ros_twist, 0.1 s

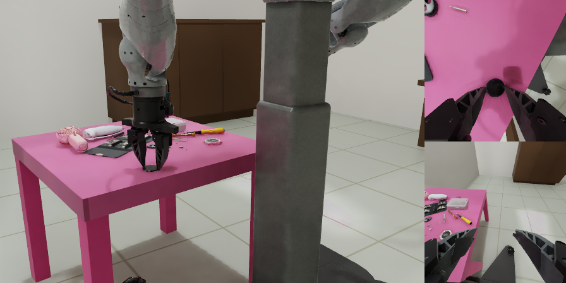R 244 -199 165, 78 13 -61, 16 -99 0, 79. L 164 258 13, 0 1 -100, -89 -45 0, 37. Camera -669 613 323, 81 -51 -28, -53 -85 0

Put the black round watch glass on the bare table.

right_twist: {linear: {x: 0.000, y: 0.000, z: 0.000}, angular: {x: 0.00, y: 0.00, z: 0.00}}
right_gripper: {position: 0.079}
left_twist: {linear: {x: 0.007, y: 0.011, z: 0.014}, angular: {x: 0.00, y: 0.00, z: 0.00}}
left_gripper: {position: 0.035}
